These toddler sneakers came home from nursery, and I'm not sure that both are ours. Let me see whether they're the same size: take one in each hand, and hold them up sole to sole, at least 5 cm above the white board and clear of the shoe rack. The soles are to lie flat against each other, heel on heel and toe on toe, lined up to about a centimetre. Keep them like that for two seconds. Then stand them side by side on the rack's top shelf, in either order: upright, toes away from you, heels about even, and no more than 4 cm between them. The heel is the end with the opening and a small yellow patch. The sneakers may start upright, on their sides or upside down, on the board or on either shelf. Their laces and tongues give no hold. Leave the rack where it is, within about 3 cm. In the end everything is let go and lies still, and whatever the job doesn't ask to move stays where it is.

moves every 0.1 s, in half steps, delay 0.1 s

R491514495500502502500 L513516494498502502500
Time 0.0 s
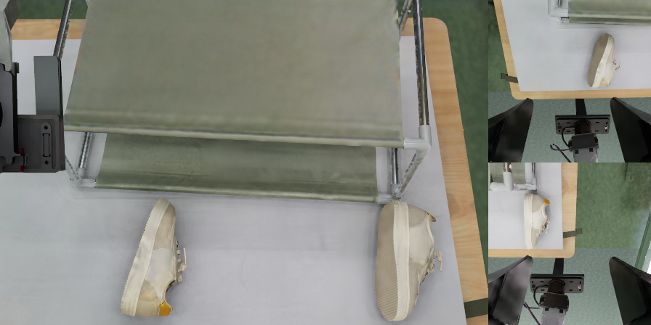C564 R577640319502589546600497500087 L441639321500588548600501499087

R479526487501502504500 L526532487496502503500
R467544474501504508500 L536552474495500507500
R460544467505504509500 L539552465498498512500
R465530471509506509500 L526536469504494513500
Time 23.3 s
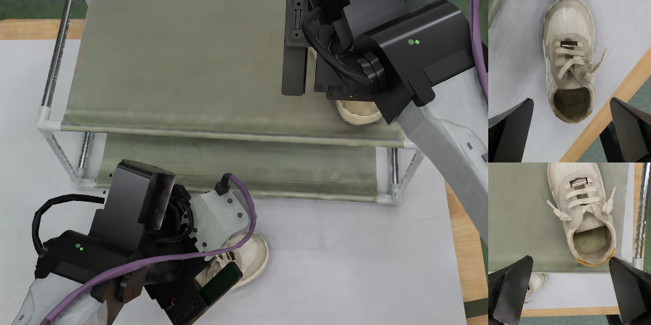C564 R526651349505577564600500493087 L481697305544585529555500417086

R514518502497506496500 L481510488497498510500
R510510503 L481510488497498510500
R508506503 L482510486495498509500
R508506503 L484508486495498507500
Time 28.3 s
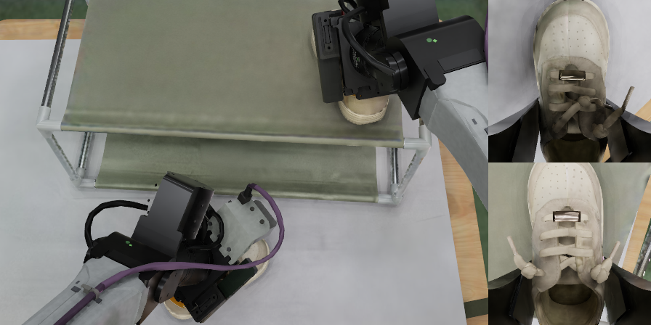C564 R532666359491578562598497517064 L485713307538588528558501419064

R488494502501490504460 L507502511502498496460
R487494504501492504460 L507502511502498498460
R488476502504492502490 L505482509
R488458500504492502490 L505464509
R488432500501492504490 L505436509
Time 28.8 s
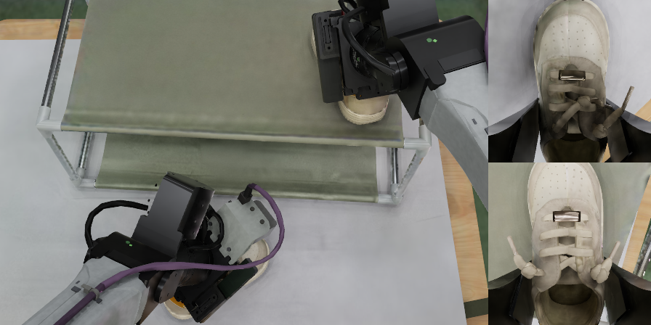C564 R532666359491578562598497517064 L485713307538588528558501419064

R488406498503490504490 L507408511
R482394482504492517490 L519394508502490482490
R481402459500494528490 L527396495496480471490
R479428443495498540490 L533420480487474462490
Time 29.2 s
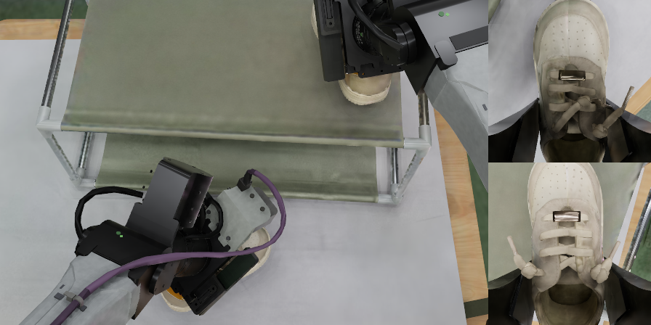C564 R531655360489577563598500518064 L486701308540587530561500420064

R478434437496502548490 L541434477481472455490
R476426432501504555490 L546440484480470451490
R477422430505504559490 L552442488482470447490
R476424436506506561490 L551442492483470445490
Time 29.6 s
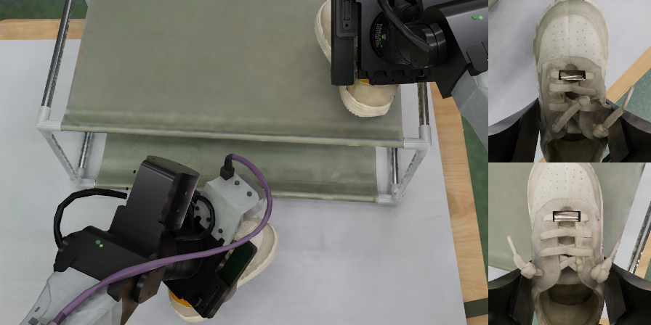C564 R532654351478579558598519511064 L490695304550582529570481431064

R474426448510506564490 L553442495485470444490
R474426454512506564490 L552442501485472444490
R475424457516506567490 L554438505487472442490
R475420457518504567490 L553430511489474440490
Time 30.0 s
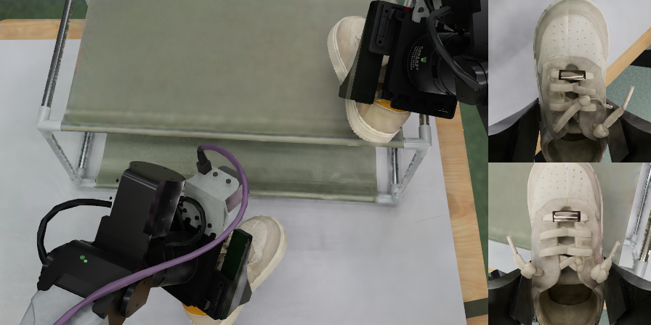C564 R533652343465574558590543499064 L494690302561574530574460447064

R478416455520504567490 L551426513490476438490
R478414453522502567490 L549420514490478438490
R478416451522502567490 L547416514492478438490
R481418447522500567490 L543412513492480436490
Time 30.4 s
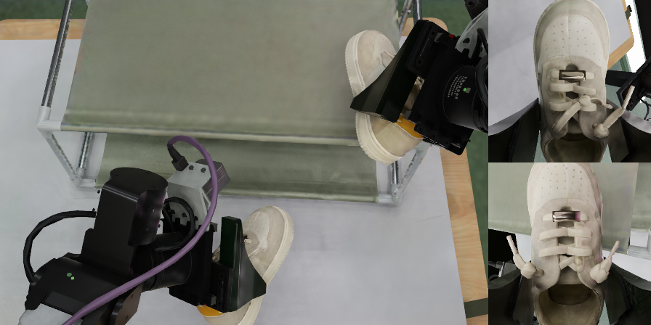C564 R535651336453563562575565490064 L499685302571562534570439463064

R481418445524498566490 L539406513492482436490
R483420441524496564490 L532402514492484436490
R482422435526494564490 L529396514492486436490
R483428429526492562490 L523394511492488436490
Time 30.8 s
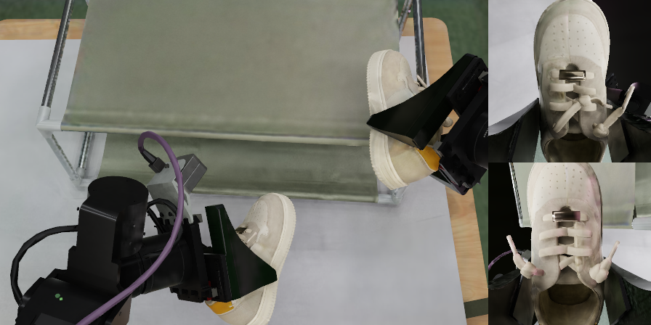C564 R537650328444548568553583484064 L501678302579547539557421479064

R481432425527490560490 L519390510492488436490
R478438419527486556490 L511386507494490437490
R477442414530482552490 L507380507494492437490
R469452409528478548490 L501374506494492439490
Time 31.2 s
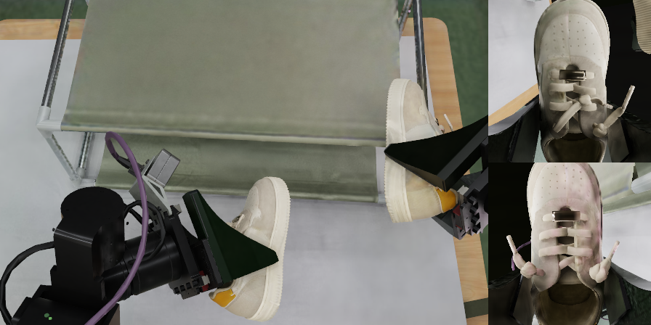C564 R538651318438530572527595485064 L502668304585530544537407494064

R463458407526476546490 L497370506494494439490
R467454429526476532490 L500394502502498454490
R457446440525478523490 L508400501505500462490
R452440452524480517490 L514404502506500469490
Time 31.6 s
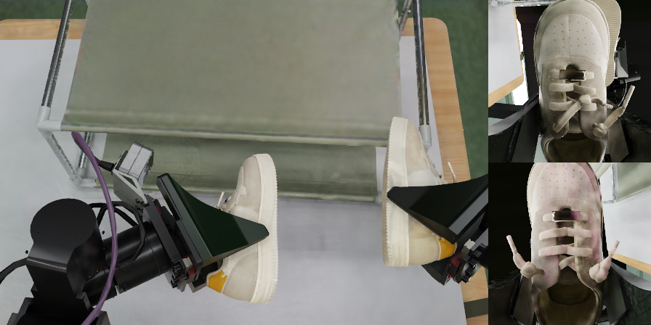C564 R536652310432514572508599489064 L501658306586516548516401504064

R448448449523480513490 L516404502508500471490
R453452456521484511490 L514406504509498475490
R470458470517490508490 L509412507515496480490
R466452480515494506490 L521408509518496484490
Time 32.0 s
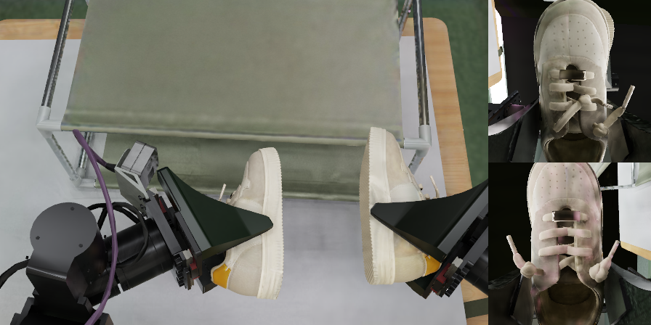C564 R529649304426507567502600492064 L503654305588511547507401512064

R458444485516496502490 L535400509522496487490
R464446485518496500490 L531406508524498489490
R481446490518500500490 L515424512521494491490
R497446492518502500490 L500444516517492492490
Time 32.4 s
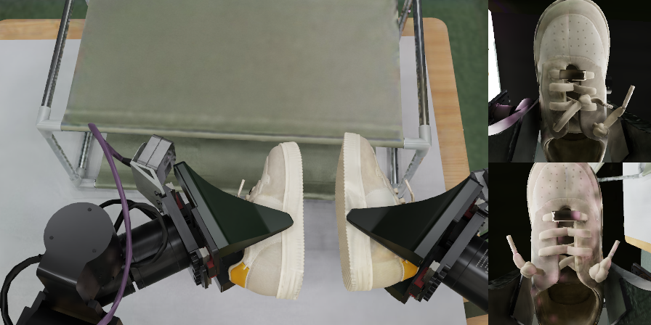C564 R524649304424508565502600491064 L508647304589508545505400509064

R497448490518500500490 L498448516517494492490
R496448485520498501490 L498448512517496492490
R494448483518496500490 L501448510517496492490
R494448483518496500490 L501448510517496492490
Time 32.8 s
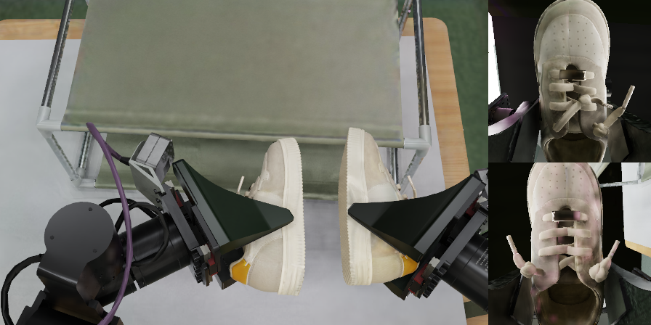C564 R524648305426508567502600491064 L508648305588508547505400509064

R494448481518494500490 L501448510517498492490
R494448481520494501490 L499448510517498492490
R492448481520494501490 L501448510517498492490
R492448481520494501490 L501446508517498492490
R492448481520494501490 L501446508517498492490
R492450481520494501490 L501446508517498492490
R492450481520494501490 L501446508517498492490
R492450481520494501490 L501446508517498492490
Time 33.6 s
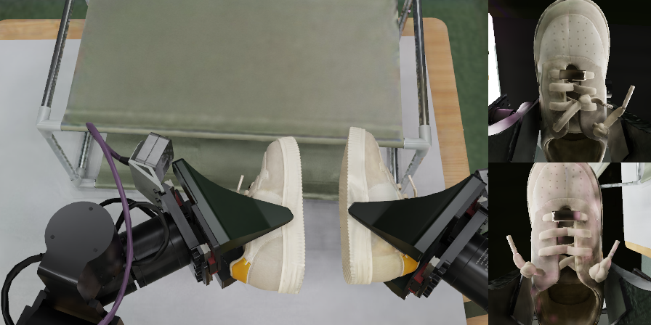C564 R524648305426508567502600490064 L508647305588508547505400509064

R492448481520494501490 L499450506515498492490
R492448481520494501490 L499462504513498494490
R494452483518494500490 L500478502508500497490
R494460485516494500490 L500486502506500497490
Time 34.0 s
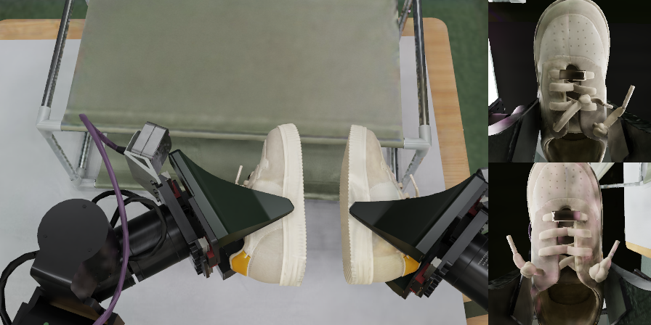C564 R524647304426506567502600493064 L508643306588504548502400504064

R494462485514494502490 L500488502506500497490
R494464485514494502490 L500488502506500499490
R494464485514494500490 L500490502
R494464485514494500490 L500490500
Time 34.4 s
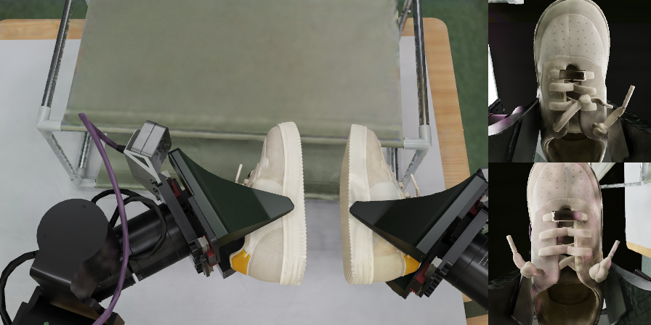C564 R524647304426506567502600492064 L508642306588504548502400504064

R494464485514494500490 L500492500
R494464485514494500490 L500492500
R488456484514494500490 L504484499
R482448482512492502490 L507476495504502501490
R478446483510492501490 L509470495
R479456487504494502490 L511472493502504502490
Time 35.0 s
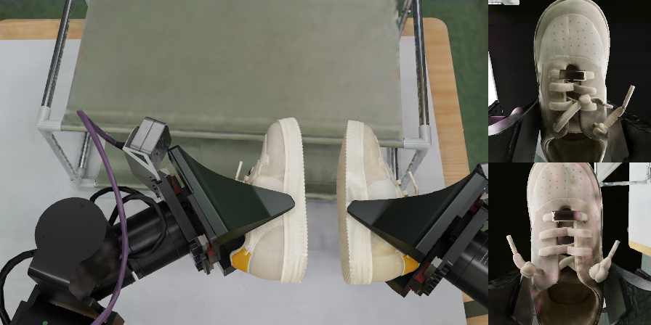C564 R522642303424503565502600497064 L508638306588501548501400501064

R481464492 L513482492497504506490
R483468494498498502490 L513486492495504505490
R488474497 L509498495495502505490
R494482497 L504508501495500505490
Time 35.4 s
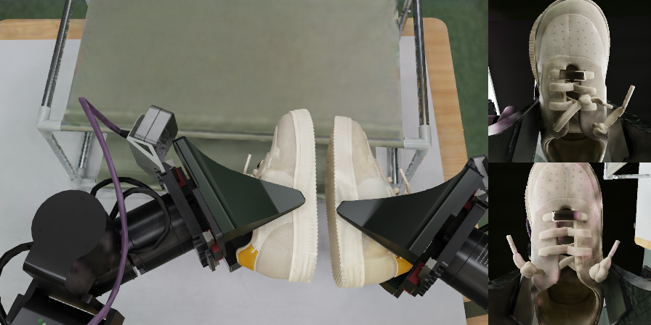C564 R520637301423502564501600498064 L510633304589500545501400500064

R498490500 L502516502495500507490
R498492500 L500514502497500506490
R498490498 L500510502
R496490498 L500508500
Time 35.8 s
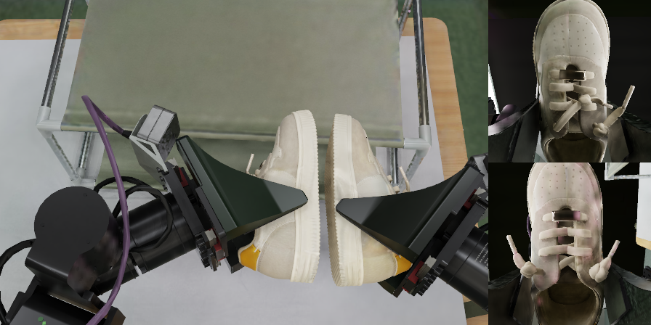C564 R520637302423503564501600496064 L510634305589502546501400502064

R496488498 L500508500
R496488498 L500508500
R496488498 L500508500
R497488496 L502508498
R497488496 L502508498
R499488496 L500508500
R498490498 L500508500
R498490498 L500508500
R498490498 L500508500
R498490498 L500508500
R498490498 L500508500
R498492498 L500508500
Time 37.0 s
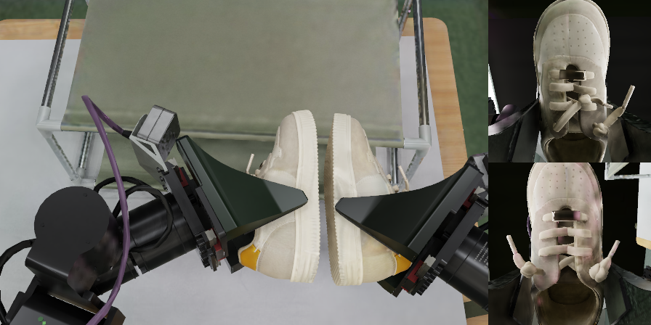C564 R520636302423503564501600497064 L510634305589502546501400502064

R498494498 L500508500
L500508500
L500508500
L500508500
L502508498
L502508498
L500506500
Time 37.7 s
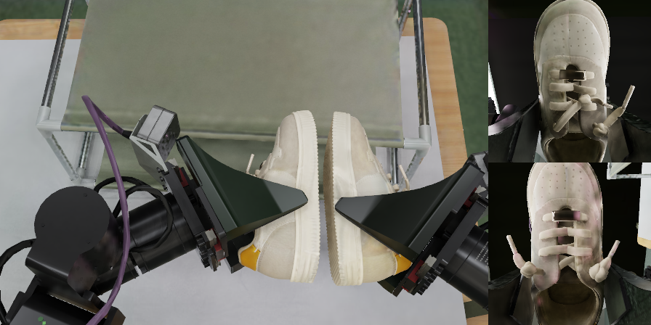C564 R519636301423502564501600497064 L510634305589502546502400502064

L500506500
L500506500
L500508498
L500510500501500506490
L500512498501500506490
R502500502 L500514498503500508490
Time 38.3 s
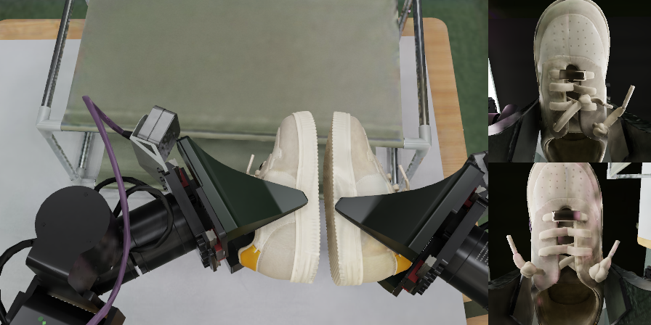C564 R519636301423502564501600497064 L510635305589503545503400502064

R500500500 L502512498503500506490
L502510498
R498500500 L504506497
R496500498 L506506497
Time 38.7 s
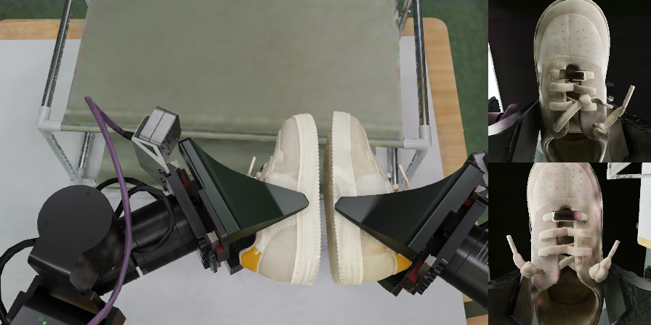C564 R519636301423502564501600497064 L511635304589504545504400501064

R494500497 L506506497
R496500498 L506506497
R496500499 L506506499
R498500500 L506506497
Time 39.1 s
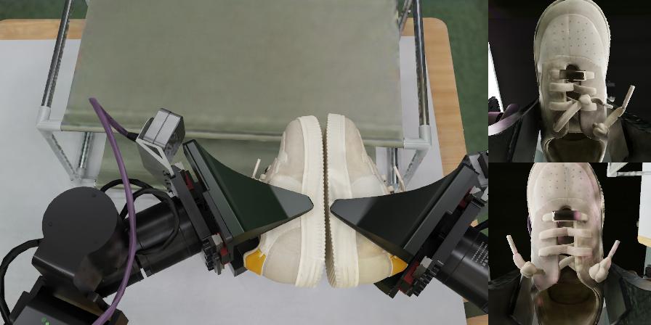C564 R518636301423503563501600497064 L512636304589504545504400501064

R498500498500500500490 L506506499
R497500496 L506506497
R495500493 L507506495
R493500493 L509506493
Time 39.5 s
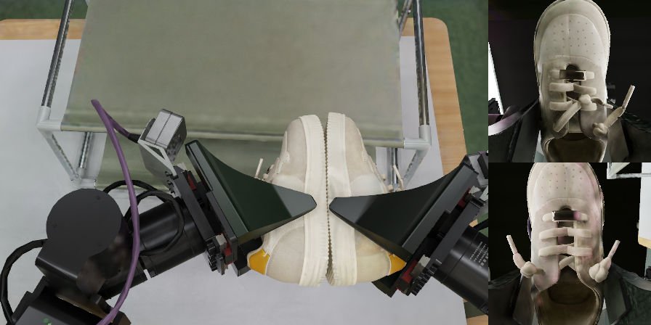C564 R518636302424503565500600496064 L512636304588504547504400501064

R500500500500500500490 L500500500500500500490
R500500500
hold
hold
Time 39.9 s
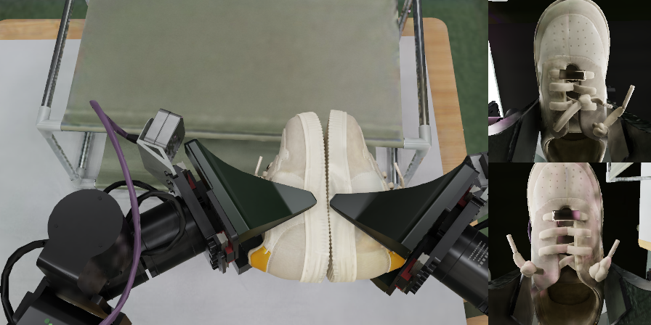C564 R518636302425503566500600496064 L512636305588504548504400501064

L502500496
L502500496
hold
hold
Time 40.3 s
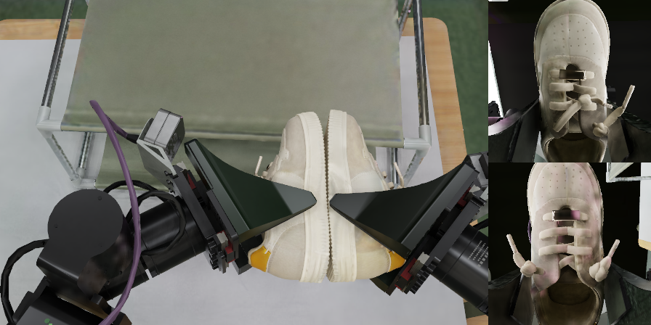C564 R518636302425503566500600495064 L512636305588504548504400501064

R499500496
R497498496
R497498496
R499498496
